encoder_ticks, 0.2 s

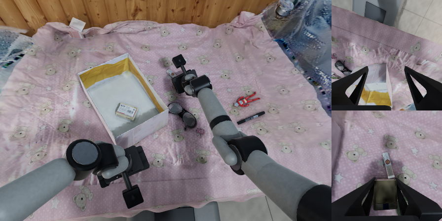R joints -30 -19 1 -43 -24 36 -18, 654 -23 39, 57 24 -78, 45 -89 5, 47. L joints -79 81 -95 -131 -35 -21 -59, 248 190 184, 0 0 -100, -35 94 0, 89. Camera 116 117 856, 43 -8 -90, -6 -100 6
1705,1835,2061,1553,1776,2463,1848,47,1153,2974,963,555,1653,1805,1381,89

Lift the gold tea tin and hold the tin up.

1701,1835,2068,1562,1775,2461,1846,34,1153,2974,963,555,1653,1805,1381,89
